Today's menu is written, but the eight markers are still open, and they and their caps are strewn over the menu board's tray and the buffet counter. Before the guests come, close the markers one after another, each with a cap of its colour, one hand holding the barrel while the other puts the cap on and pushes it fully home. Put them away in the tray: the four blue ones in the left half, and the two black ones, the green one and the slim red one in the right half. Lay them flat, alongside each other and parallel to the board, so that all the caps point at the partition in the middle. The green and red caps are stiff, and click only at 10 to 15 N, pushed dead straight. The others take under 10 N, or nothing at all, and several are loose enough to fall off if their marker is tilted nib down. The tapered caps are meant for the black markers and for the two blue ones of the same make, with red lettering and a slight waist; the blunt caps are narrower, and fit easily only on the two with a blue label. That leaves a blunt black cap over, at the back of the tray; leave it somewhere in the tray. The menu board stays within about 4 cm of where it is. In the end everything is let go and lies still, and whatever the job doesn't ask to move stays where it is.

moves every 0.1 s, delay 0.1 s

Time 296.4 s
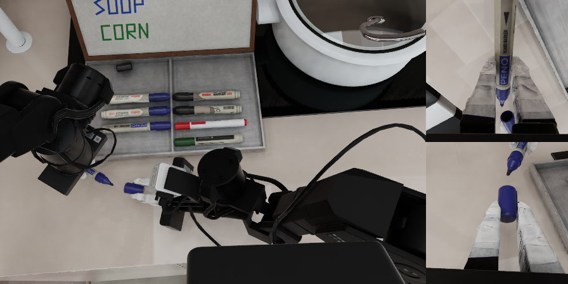C570 R466653284407532517518501598017 L446653293489599506549500587015

R500498499 L508499497501497499490
L506499498
L503499498
L501498499
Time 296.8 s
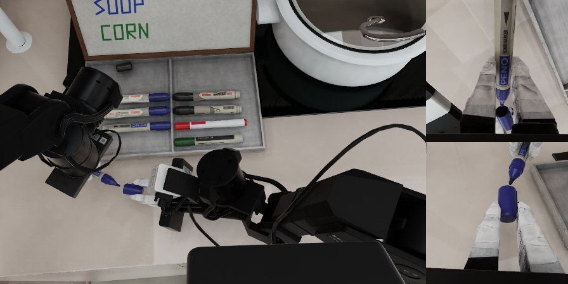C570 R465653284407531516517501598017 L448653292489599506546500589015

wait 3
R498499502500500499490
R497499503500500498490
R496498503
R495498503
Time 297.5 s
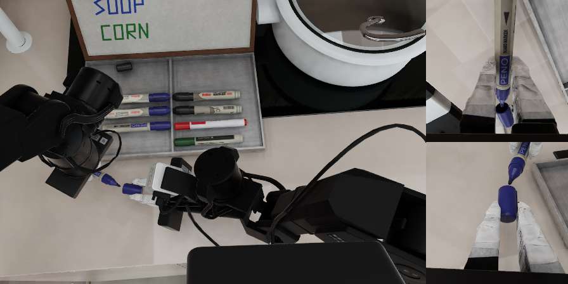C570 R465653284407533516517501598017 L448653292489599506546499589015

R494499503
R494499504
R496502507
R498502510
